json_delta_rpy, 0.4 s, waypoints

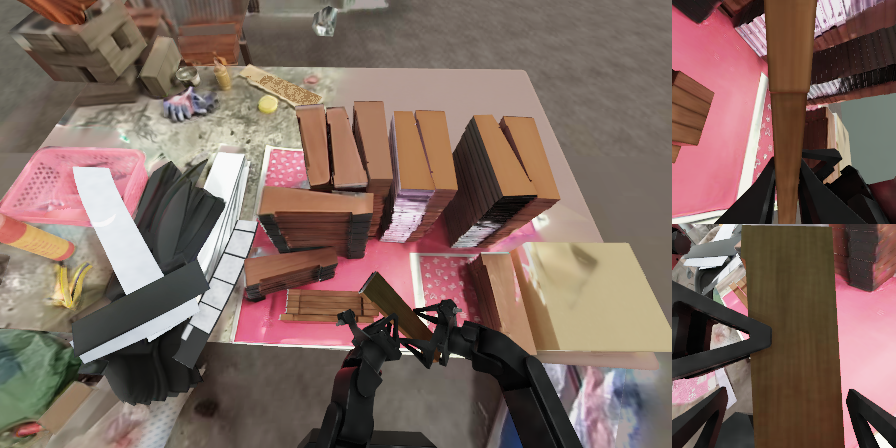R 673 -35 131, 30 81 -50, 75 -53 -40, 90. L 685 14 150, 74 -53 -41, 10 -52 85, 16. Base. Camera 612 138 806, 43 2 -90, 3 -100 -1

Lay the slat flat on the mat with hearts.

{"right": {"position": {"x": 0.1, "y": 1.8, "z": 0.6}, "rotation": {"roll": 0.0, "pitch": 0.0, "yaw": 0.2}}, "left": {"position": {"x": 0.8, "y": 0.2, "z": 3.6}, "rotation": {"roll": -0.1, "pitch": -0.3, "yaw": 0.1}, "grip": 0.00}, "base": {"forward": -0.2, "left": 0.0, "turn_left": 0.0}}
